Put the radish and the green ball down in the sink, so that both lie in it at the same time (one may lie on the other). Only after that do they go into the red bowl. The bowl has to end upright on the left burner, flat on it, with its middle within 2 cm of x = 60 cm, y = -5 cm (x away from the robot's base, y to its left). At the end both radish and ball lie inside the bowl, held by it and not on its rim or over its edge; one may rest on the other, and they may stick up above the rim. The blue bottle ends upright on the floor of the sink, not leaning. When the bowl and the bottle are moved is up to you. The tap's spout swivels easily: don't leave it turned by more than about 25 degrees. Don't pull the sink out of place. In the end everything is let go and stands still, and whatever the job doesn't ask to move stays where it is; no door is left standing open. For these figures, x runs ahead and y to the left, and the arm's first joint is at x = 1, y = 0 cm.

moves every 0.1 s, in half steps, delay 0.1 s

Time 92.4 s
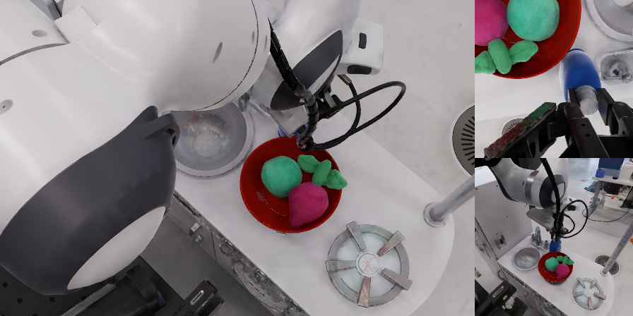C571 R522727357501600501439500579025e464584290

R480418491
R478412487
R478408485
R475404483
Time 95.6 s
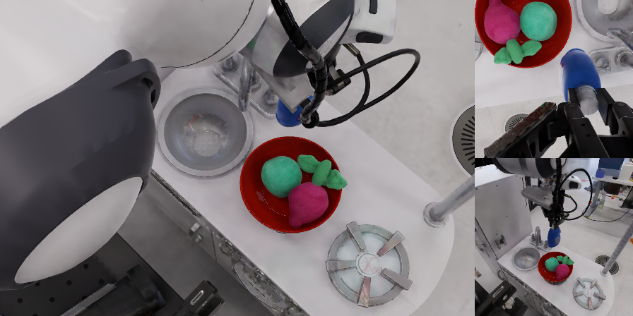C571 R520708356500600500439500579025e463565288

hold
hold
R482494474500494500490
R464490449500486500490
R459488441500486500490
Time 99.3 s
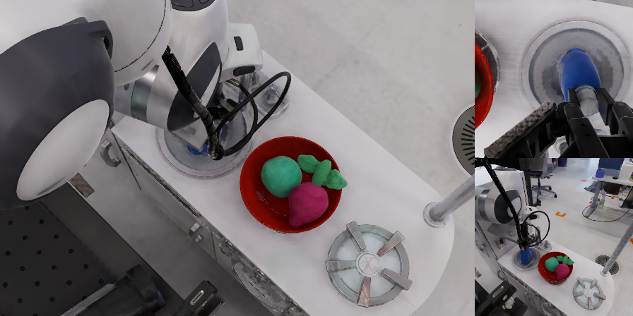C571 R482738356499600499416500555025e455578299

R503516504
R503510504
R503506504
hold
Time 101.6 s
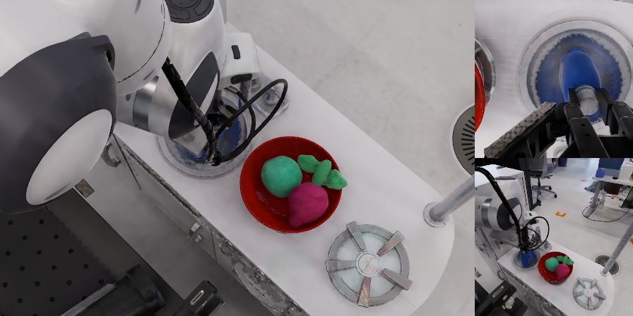C571 R482744356501600499416501555025e454584300

R505512503
R503506506
R503504504
hold
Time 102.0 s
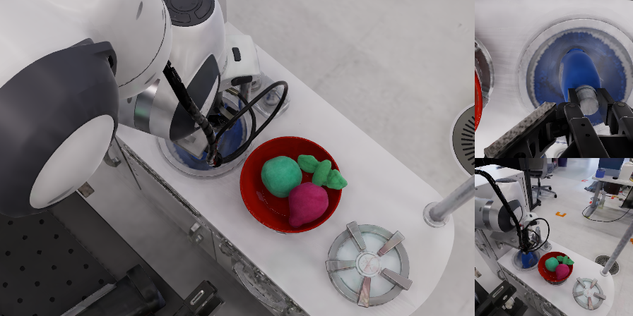C571 R483745356501600500417501555025e454585300

R500502502500498500526
R500500500500498500526
R500500500500498500526
R500498498500498502517
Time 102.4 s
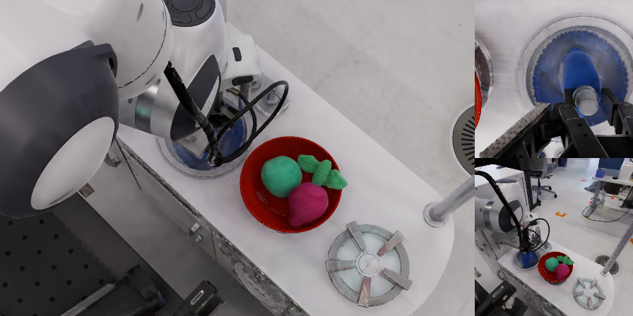C571 R483745357501600500416501555037e454586300

R500498498500498502508
R500500498
hold
hold
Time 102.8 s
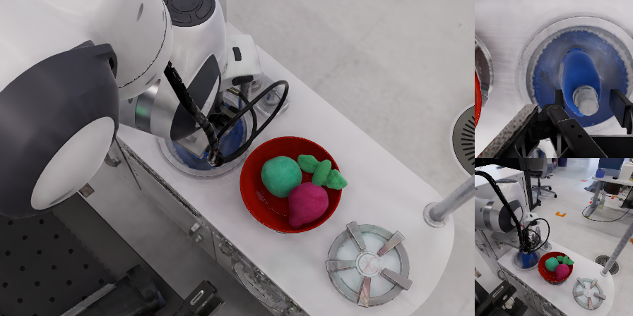C571 R483745357501600500416501554050e454586300

hold
hold
R496500501
R494500501
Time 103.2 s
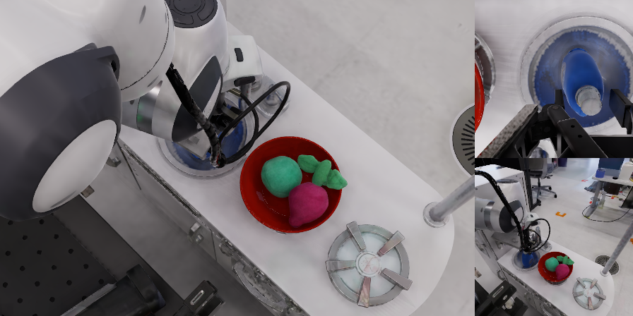C571 R484745356501600500416501554050e454586300

R494500501
hold
hold
hold
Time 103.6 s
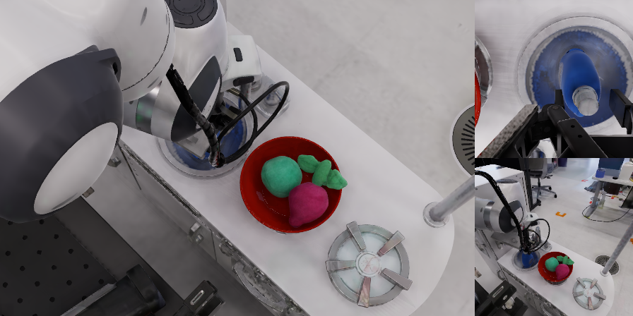C571 R483745357500600500416500554050e454586299

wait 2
R500466498
R499434496
R515398482
R531368465
R549376448498502500494
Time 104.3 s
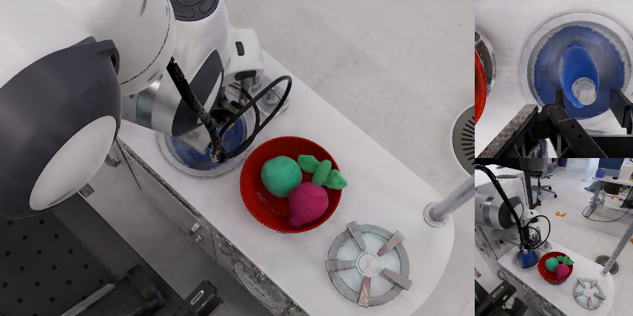C571 R485740357501600501416500554050e455582299

R561396434496502501494
R563422430
R563450432496500503491
R564468440498500502491
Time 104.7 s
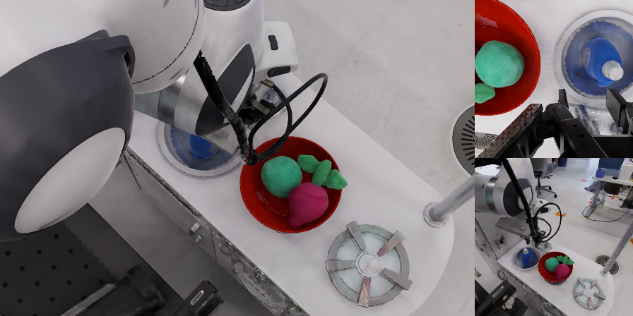C571 R496727351501600501417501555043e460570293

R567478446498500502493
R572482451498500502491
R578484456498498502491
R583486461500498500493
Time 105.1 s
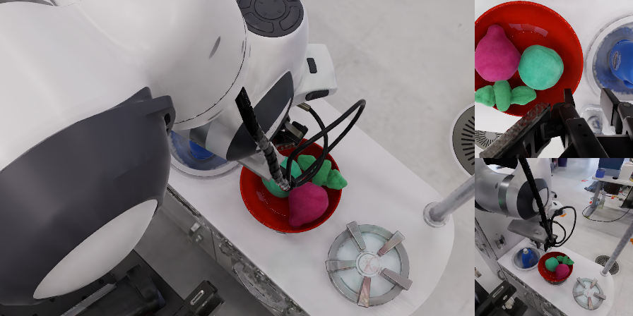C571 R507726342500600500417500556029e466569287

R586490465500498500491
R586496465500500500491
R584500467500500500493
R586504469500500500490
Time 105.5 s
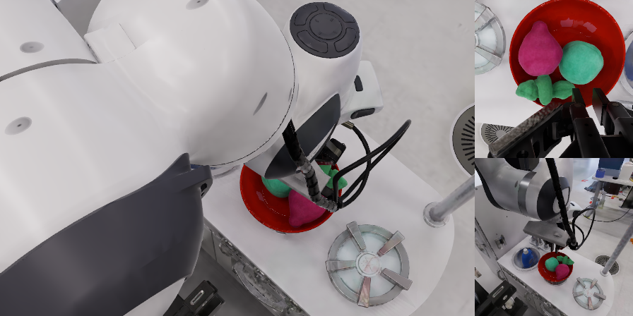C571 R520723334500600500417500556016e471569280

R588508469500500500490
R589508471502500500493
R585522473502500500494
R578534478502500500494
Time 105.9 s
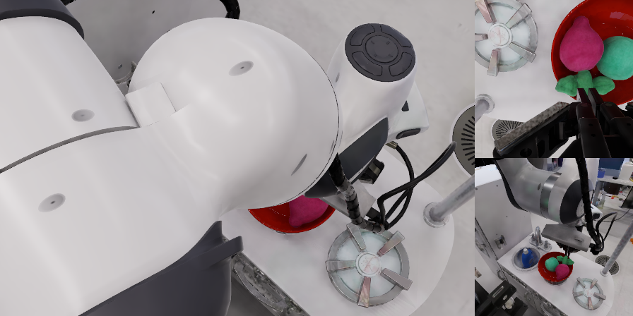C571 R533723328500600499417501556006e474573275

R566540484502500502495
R546536497
R527540506
R516542514
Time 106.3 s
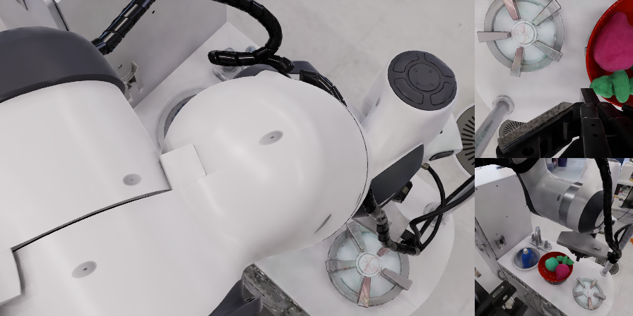C571 R542727323500600499417500556000e477580271

R508540515
R506536515
R506530513
R506526513
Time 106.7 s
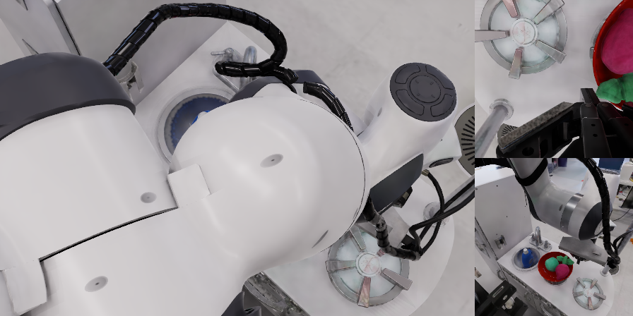C571 R542732323499600500417500556000e477586271

R506522513
R504522514
R504522514
R504518514
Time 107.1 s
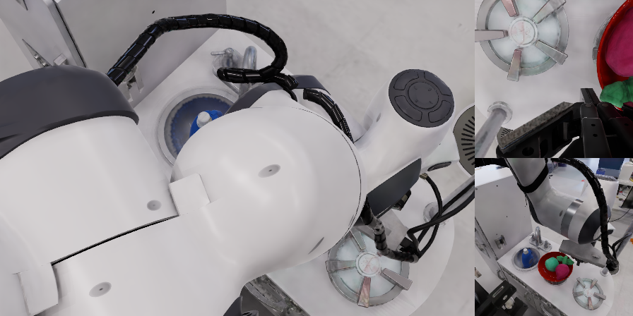C571 R543735323499600500417499556000e477589271

R504512514
R502508514
R502504514
R500502512
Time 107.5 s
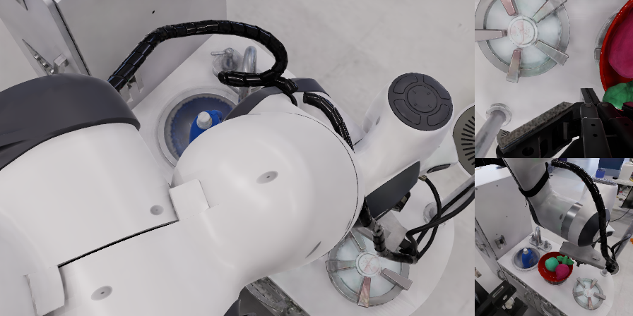C571 R543737323499600500417499556000e477591271

R499502510
R499502506
hold
R504502497
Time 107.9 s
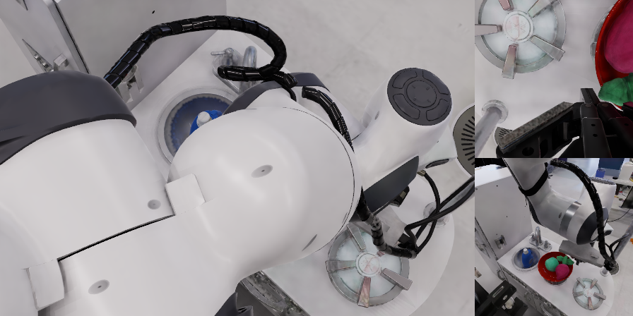C571 R543737325499600501417499556000e476592272

R503500493
R503500493
R501500496
hold
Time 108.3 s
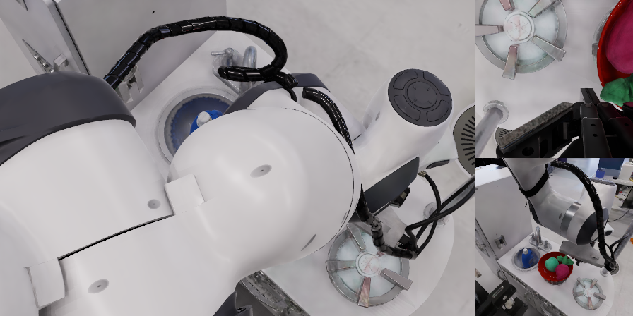C571 R543737325499600500417499556000e476592272

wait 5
R493502505
R484508513
R476508516
R472506516
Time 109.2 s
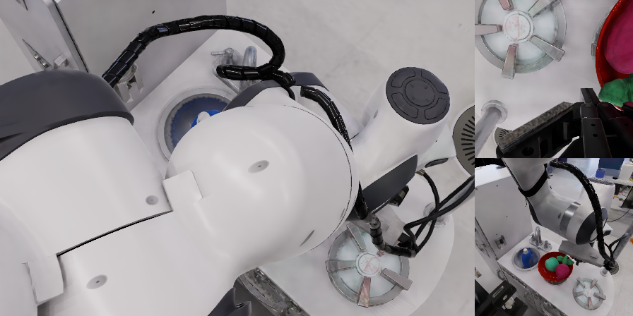C571 R542738325499600500417499555000e476592272

R474504514
R481502509
R483500507
R483500507
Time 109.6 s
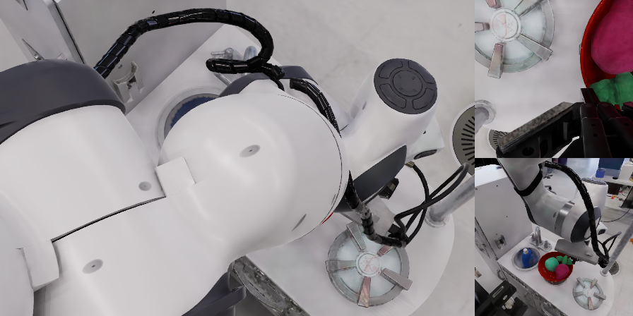C571 R539739328499600500416499554000e475592274

R481498507
R481498509
R485496506
R488494502
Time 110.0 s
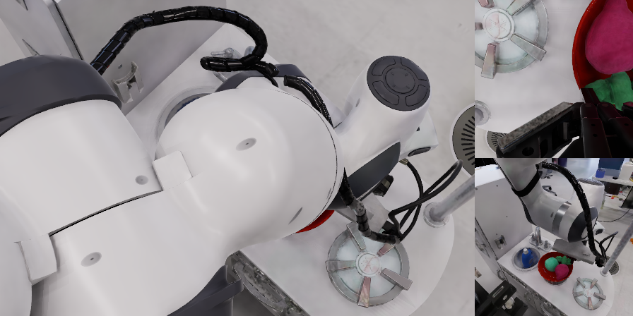C571 R538739329499600500416499554000e475592275

R492494499
R493494497
R493494497
R493494497
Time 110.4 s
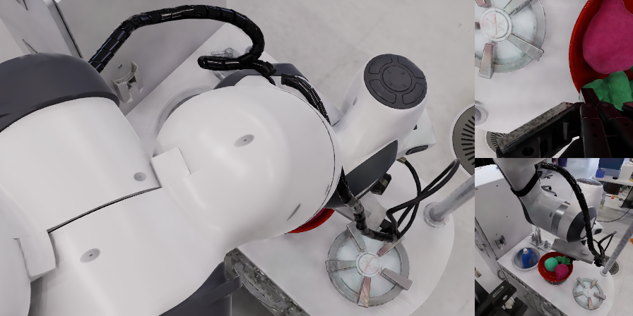C571 R537739329499600500416499554000e474592275

R493492497
R493492497
R493492497
R498494498
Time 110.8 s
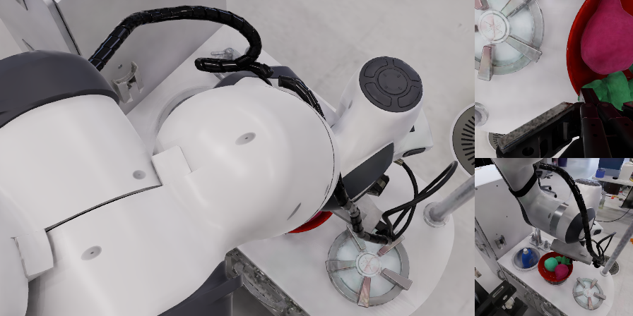C571 R537739329499600500417499556000e475591275

R500496500
hold
hold
hold
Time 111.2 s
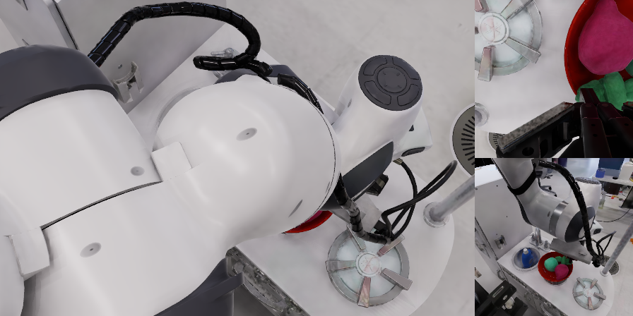C571 R536738329499600500417499556000e475590275

hold
R496502503
R493502505
R491502507
R487502510
R485502510
R489502508
R493500505
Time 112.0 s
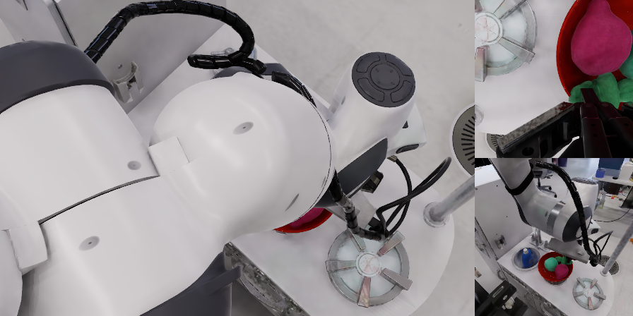C571 R534739331499600500417499556000e474590276

hold
hold
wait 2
R496498503
R491500505
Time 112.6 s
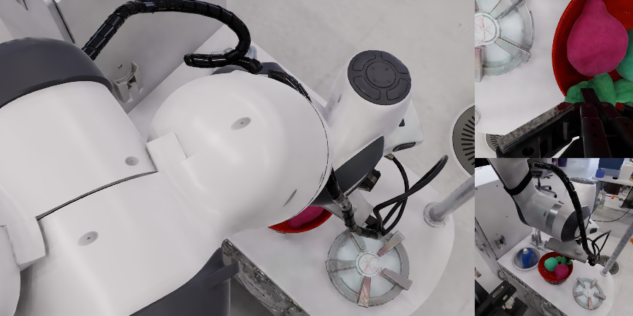C571 R534739331499600500417499556000e474590276

R487500508
R483500509
R489500506
R492500503
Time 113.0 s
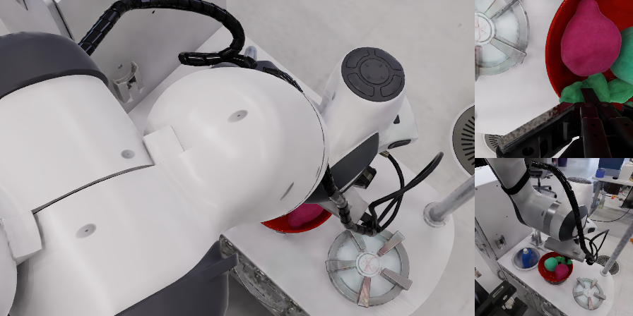C571 R532739332499600500417499556000e474589277

hold
hold
hold
R505482491500486500500
R510464482500470500500
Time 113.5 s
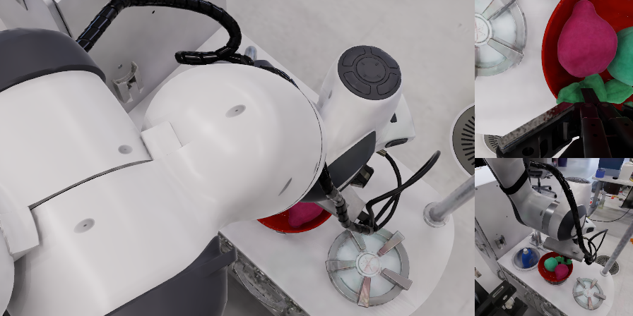C571 R531739332500600500417500555000e474588277

R511462464500458500500
R511468450500456502500
R505478451503462504500
R500494456505466503500
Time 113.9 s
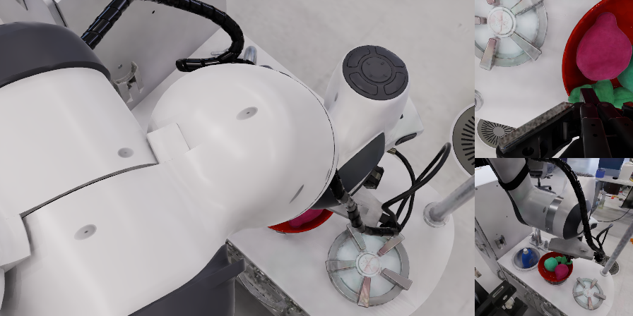C571 R534735327502600498409502541000e475584275

R493502469505472505500
R491508477505476505500
R492506489505480503500
R494508499507486503500
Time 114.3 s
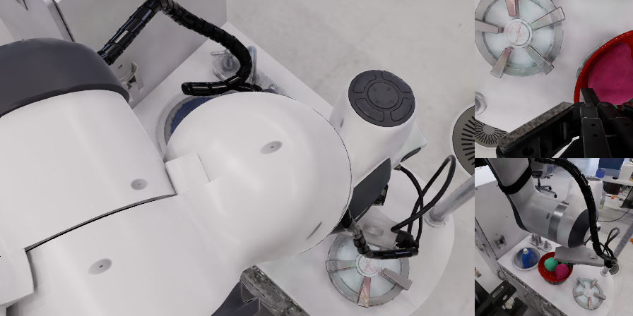C571 R534735320501600497404502529000e477582271

R495512505507490503500
R495516507505492503500
R497520507505494503500
R497520508507496503500
